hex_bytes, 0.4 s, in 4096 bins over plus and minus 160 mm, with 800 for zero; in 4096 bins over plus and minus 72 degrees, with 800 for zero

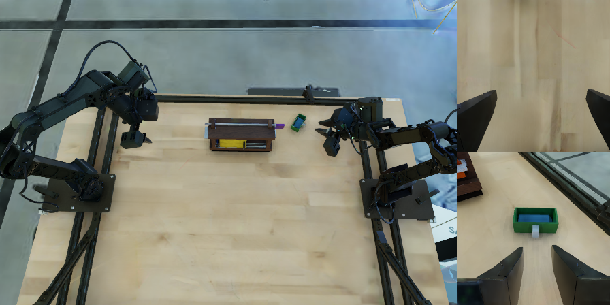R 312 976 544, -69 58 43, 51 -3 86, 24. L -247 876 482, 33 94 -1, -4 0 -100, 79. Camera 1023, 0 91 42, 100 0 0

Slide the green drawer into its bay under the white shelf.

80D7F19147FC7F2829B22800800800800800800000
